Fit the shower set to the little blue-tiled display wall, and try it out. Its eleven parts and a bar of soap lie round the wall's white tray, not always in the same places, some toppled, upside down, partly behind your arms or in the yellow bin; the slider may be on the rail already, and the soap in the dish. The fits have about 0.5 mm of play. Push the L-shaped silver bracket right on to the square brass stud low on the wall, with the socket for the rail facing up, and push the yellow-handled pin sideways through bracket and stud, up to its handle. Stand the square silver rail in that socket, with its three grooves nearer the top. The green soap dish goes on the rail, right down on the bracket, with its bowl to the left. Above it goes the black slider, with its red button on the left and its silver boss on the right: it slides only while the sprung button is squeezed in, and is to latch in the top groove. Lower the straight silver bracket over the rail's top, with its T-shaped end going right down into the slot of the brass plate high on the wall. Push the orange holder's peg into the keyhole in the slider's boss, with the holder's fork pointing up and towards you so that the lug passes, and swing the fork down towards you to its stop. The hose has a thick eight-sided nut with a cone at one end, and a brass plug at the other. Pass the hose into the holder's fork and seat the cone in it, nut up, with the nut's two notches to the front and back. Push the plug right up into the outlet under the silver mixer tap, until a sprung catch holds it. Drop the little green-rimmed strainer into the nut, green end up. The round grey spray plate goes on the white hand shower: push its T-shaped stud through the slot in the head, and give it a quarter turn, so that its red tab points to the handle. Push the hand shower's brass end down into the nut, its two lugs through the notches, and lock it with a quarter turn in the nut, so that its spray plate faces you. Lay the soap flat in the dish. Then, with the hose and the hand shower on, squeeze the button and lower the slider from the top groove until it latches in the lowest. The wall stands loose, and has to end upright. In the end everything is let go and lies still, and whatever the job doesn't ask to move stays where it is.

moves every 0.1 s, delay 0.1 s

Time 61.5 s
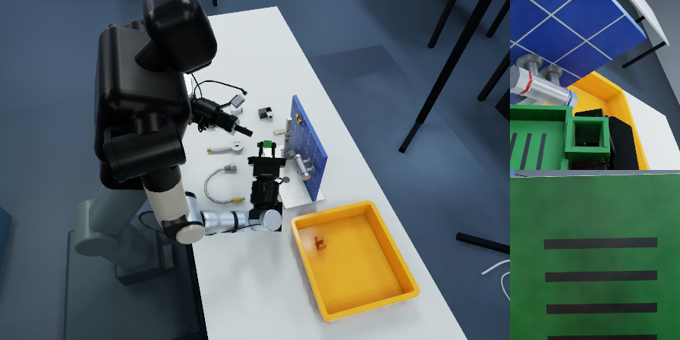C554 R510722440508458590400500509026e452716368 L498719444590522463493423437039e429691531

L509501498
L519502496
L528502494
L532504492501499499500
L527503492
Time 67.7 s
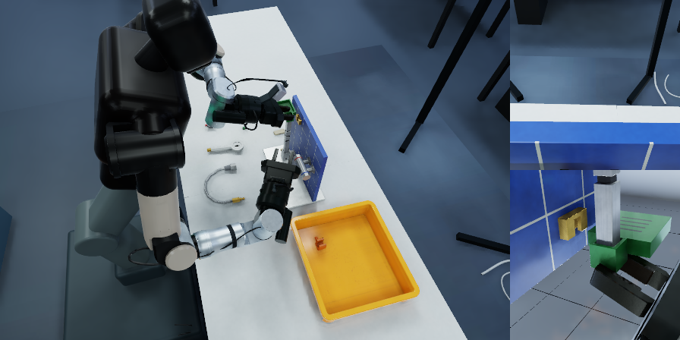C554 R523720428526486596403496526036e448712347 L532714463591535523525500403025e458694511

L499526500
L498529500e485514496
L498530500e484515495
L498531500
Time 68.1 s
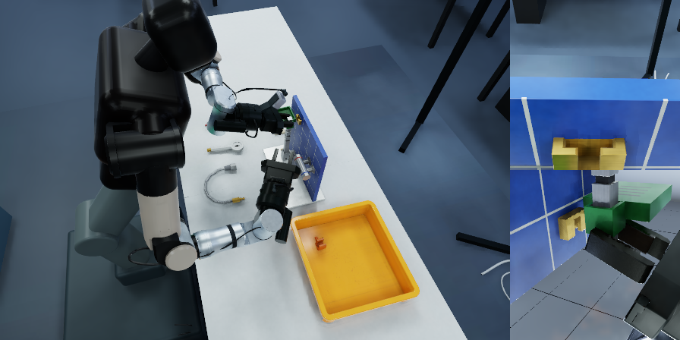C554 R523720428526486596403496526036e448712347 L532724463591535523525500403025e454698510

L499530500
L498530500
L498529500
L499530499
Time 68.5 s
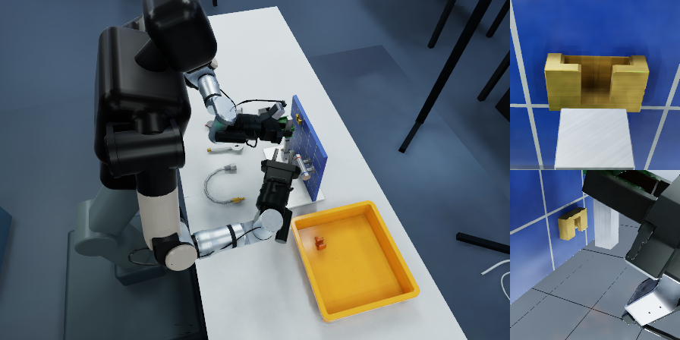C554 R523720428526486596403496526036e448712347 L532736464591535523525500403025e451701508

L499530499
L498529500
L498526500
L499523499
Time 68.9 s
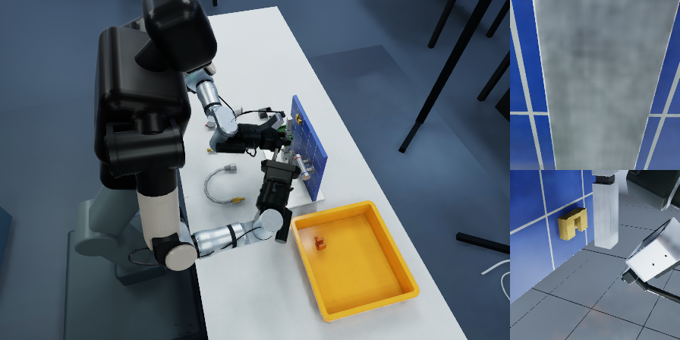C554 R523720428526486596403496526036e448712347 L532748464591535523525500403025e449704505

L499519499e493507492
L499516500e493506494
L499513500
L500510500
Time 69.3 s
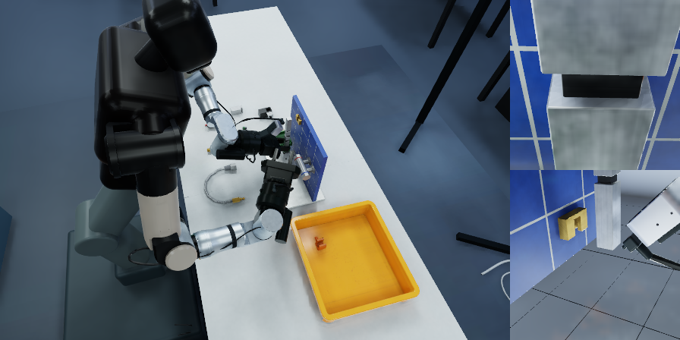C554 R523720428526486596403496526036e448712347 L532755463591535523525500403025e447706502

L499506499
L499502500
hold
hold
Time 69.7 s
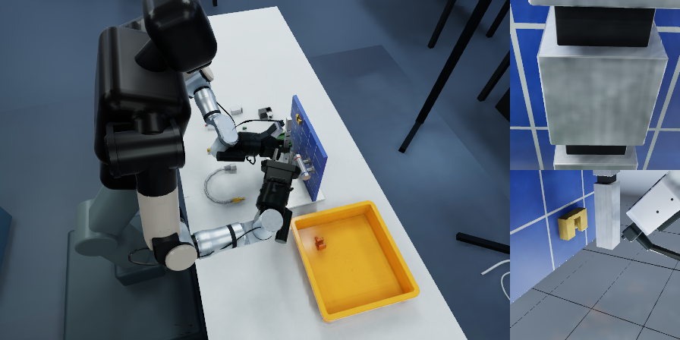C554 R523720428526486596403496526036e448712347 L532757463591535523525500403025e447707501

hold
L499501499500500500514
L499501500500500500513
L500501500500500500511
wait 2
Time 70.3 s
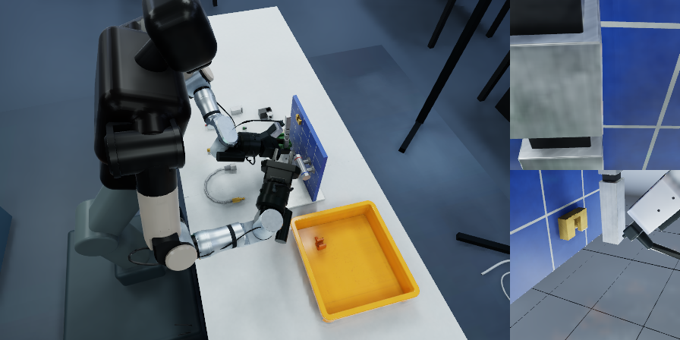C554 R523720428526486596403496526036e448712347 L532757464591535524525500403037e447707501

hold
hold
L491496497
L483493495
L471491496499500502506
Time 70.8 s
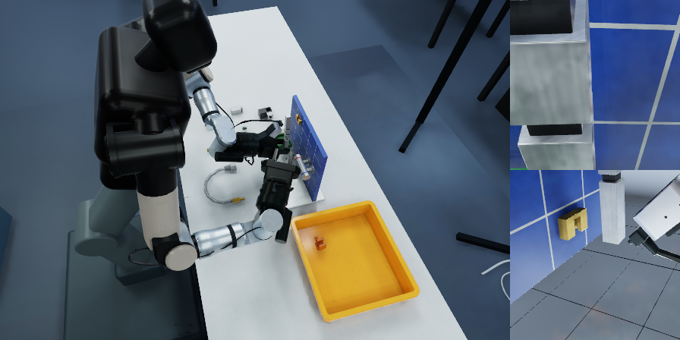C554 R523720428526486596403496526036e448712347 L529756462591535523525499403037e445707502

L462488497499499502506
L459495513498497506500
L458503529497495511500
L471514545497494511500
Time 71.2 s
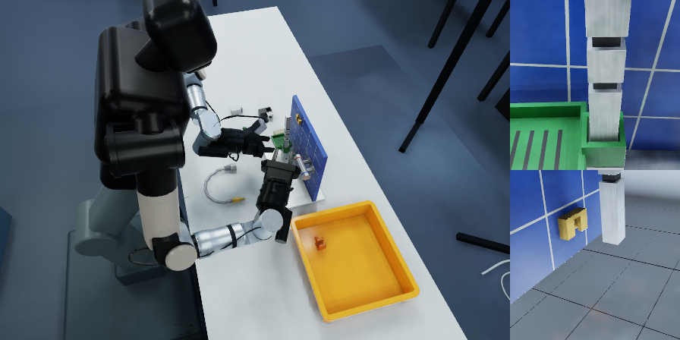C554 R523720428526486596403496526036e448712347 L514753464588542524527499404043e438707508

L484523551497495509500
L495527554499496507500e483485527
L501527551499496506500e486487520
L506525543500497504500
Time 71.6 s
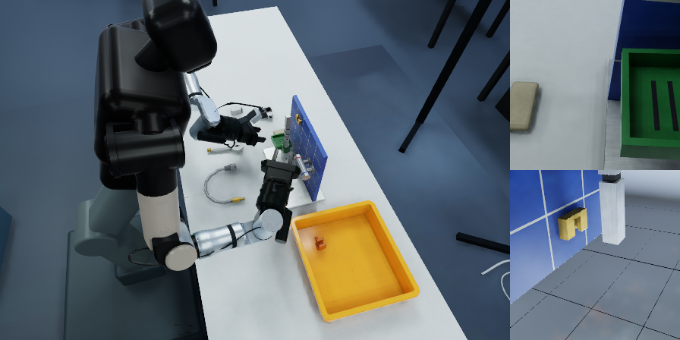C554 R523720428526486596403496526036e448712347 L508763484580554527533499406043e431702519

L511522534501498502500
L510515522
L508508516500499501500
L504504508
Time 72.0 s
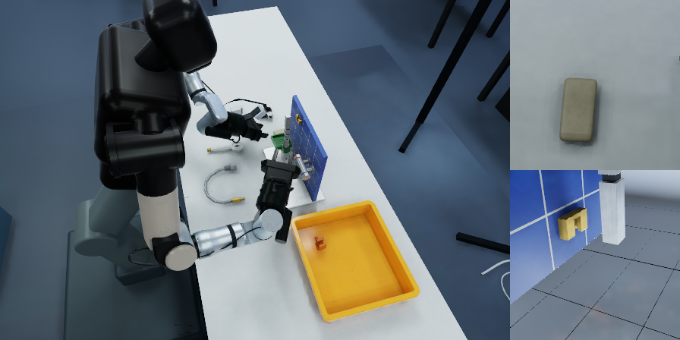C554 R523720428526486596403496526036e448712347 L511771496577557529536500407043e431699522

L503500504
L502499501
L502499501
L501499501
L501499501
hold
L507502504501501498500
L514506507501503497500
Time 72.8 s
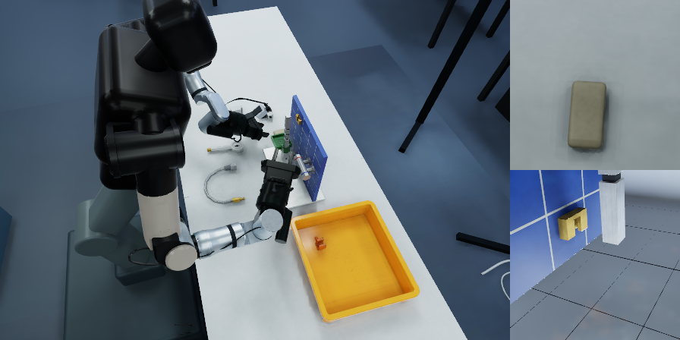C554 R523720428526486596403496526036e448712347 L513772498577556530536500407043e432699522

L521510510502504496500
L526512512502505494500
L526514510502504496500
L524515509502503498500
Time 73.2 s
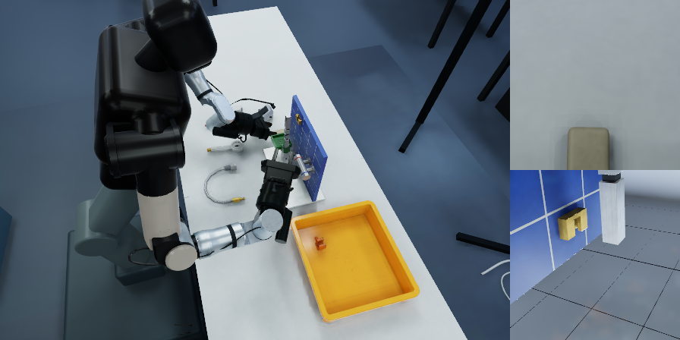C554 R523720428526486596403496526036e448712347 L522776502582551526530500405043e435700520

L520510505
L514508504
L507504500500500500460
L502501499500500500460
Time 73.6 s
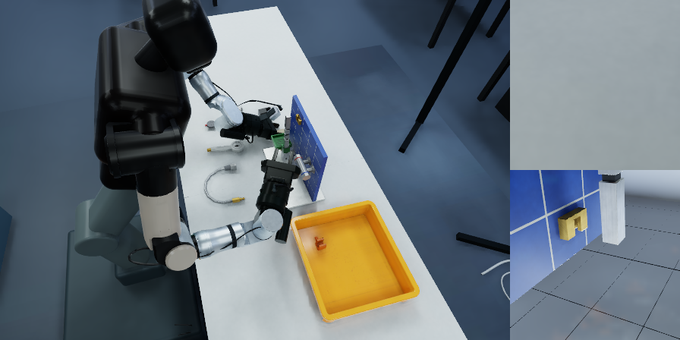C554 R523720428526486596403496526036e448712347 L529781505583549525528500404035e439702516

L500500500500500500472
L500500499500500500478
L500500499500500500478
L500500500500500500478
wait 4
L498491499
L496482499
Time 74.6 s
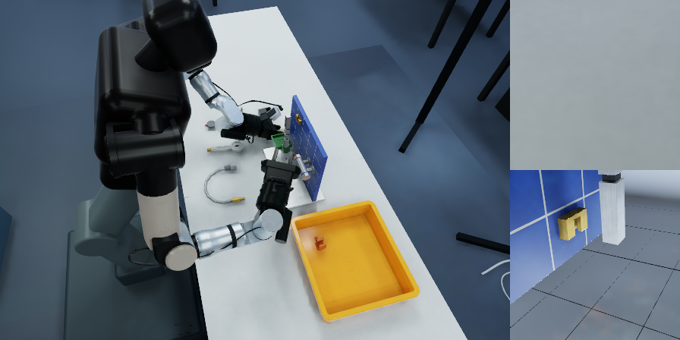C554 R523720428526486596403496526036e448712347 L530780504584549525528500404023e439701517

L490470500499500500490
L484462499499501500490
L481459485498502499490
L480459472497502499490
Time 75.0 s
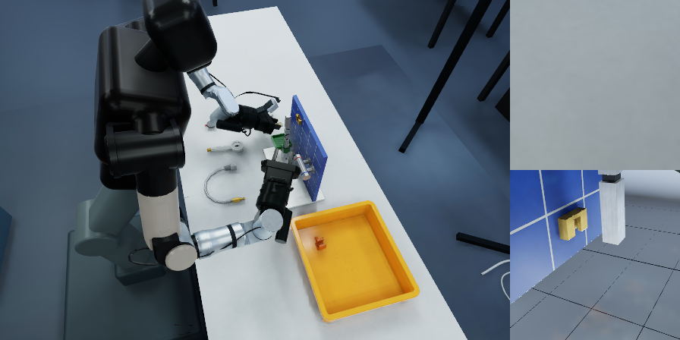C554 R523720428526486596403496526036e448712347 L525767502584549523527499404023e436696524

L488471456497502499490
L495482449
L498490449498501500490
L500493458498501500490e503518478
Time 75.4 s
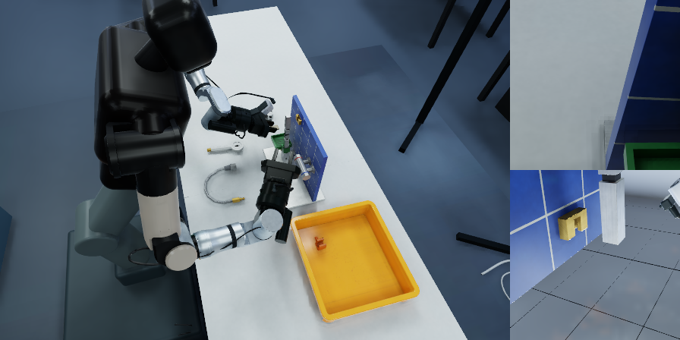C554 R523720428526486596403496526036e448712347 L521756484585549520525496403023e435697523

L500495472e500514483
L499497481498500499490
L500499492
L499500498
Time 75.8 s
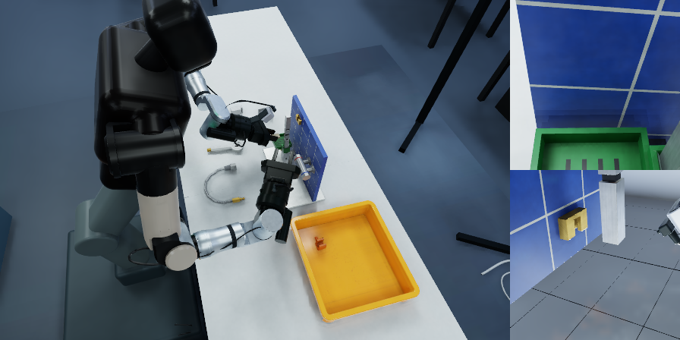C554 R523720428526486596403496526036e448712347 L521753473585549518524494403023e437702516

hold
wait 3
L507503503
L515506504
L521510505499499500490
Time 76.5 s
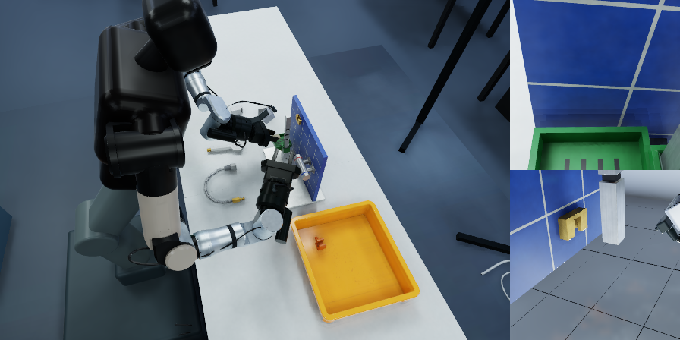C554 R523720428526486596403496526036e448712347 L522755474585549519525494403023e437703516

L522513504
L513513502
L505511499
L502507498
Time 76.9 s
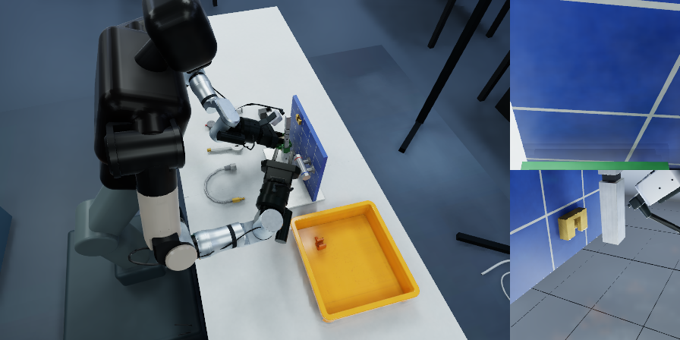C554 R523720428526486596403496526036e448712347 L528760475585549519526493404023e441703513

L500503499
hold
hold
L500500499500500500514
L500500499500500500509
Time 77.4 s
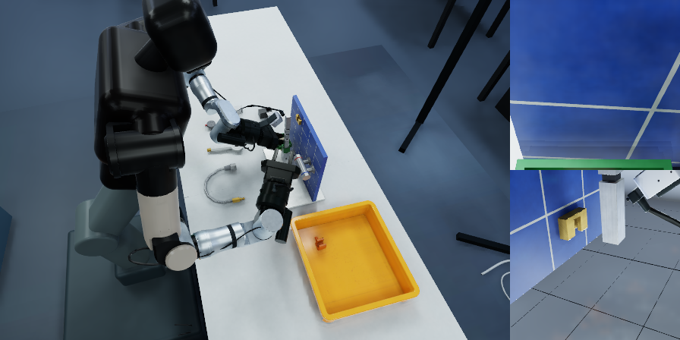C554 R523720428526486596403496526036e448712347 L529761475585549519526493404023e441704512

L500500499500500500506
hold
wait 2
L495493499
L489486498
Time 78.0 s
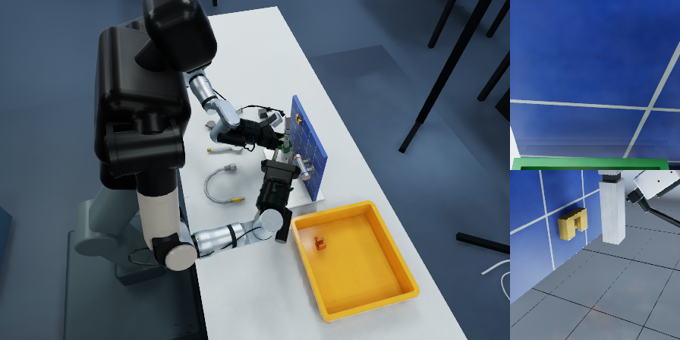C554 R523720428526486596403496526036e448712347 L528760475585549519526493404031e440704513

L478481498
L470478497
L468493518500500502517
L470508540501500503517
